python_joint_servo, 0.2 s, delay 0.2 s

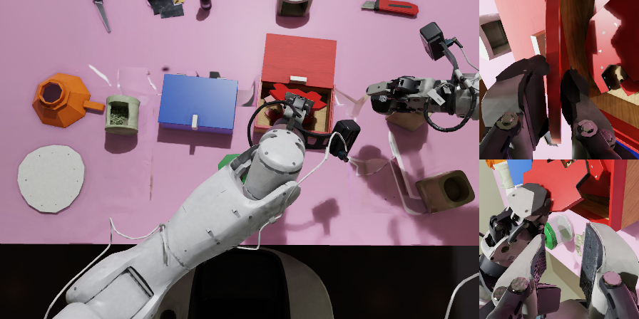R joints -37 -40 43 -63 29 5 70, 499 -249 158, 22 79 -57, -16 -55 -82, 25. L joints 57 -99 -40 -74 140 -39 -42, 495 -111 103, 70 -26 -67, -63 22 -74, 7. Camera 229 3 925, 17 0 -98, 2 -100 0
right.servo_j([-0.653, -0.703, 0.748, -1.094, 0.507, 0.080, 1.218])
right.gripper.move(0.025)
left.servo_j([0.997, -1.730, -0.690, -1.290, 2.439, -0.678, -0.725])
left.gripper.move(0.007)

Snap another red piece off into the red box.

right.servo_j([-0.653, -0.701, 0.747, -1.096, 0.507, 0.080, 1.215])
right.gripper.move(0.026)
left.servo_j([0.958, -1.732, -0.652, -1.197, 2.425, -0.616, -0.703])
left.gripper.move(0.000)
